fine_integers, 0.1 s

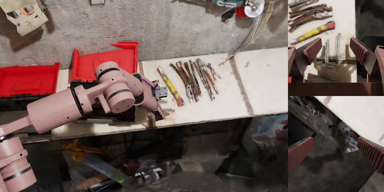R 378 -447 147, 26 -1 -97, 64 -74 18, 81. L 483 -62 54, 22 -45 -87, -98 -10 -20, 59. Camera 12 19 905, 51 -2 -86, -4 -100 0
37787,-44742,14654,28181,10781,3609,8140,48315,-6183,5434,20868,-19773,7178,5859

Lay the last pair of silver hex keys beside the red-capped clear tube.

37761,-44731,14629,28184,10782,3596,8140,48334,-6146,6759,20860,-19758,7201,5976
